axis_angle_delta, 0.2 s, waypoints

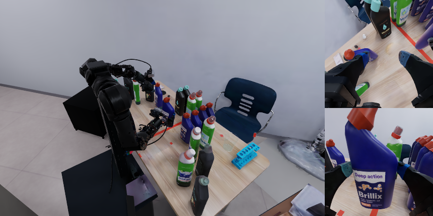R 343 -7 169, 93 32 18, 33 -95 -1, 87. L 354 171 247, 70 -28 -66, -55 -80 -25, 61. Camera -120 -639 784, 44 66 -60, 83 -55 0

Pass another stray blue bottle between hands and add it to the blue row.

right position: -0.6 -2.6 -0.6; rotation: -0.06 0.17 -0.98 3.9; gripper: 4.7
left position: 0.2 1.1 -0.8; rotation: -0.20 0.01 0.98 1.2; gripper: 6.2
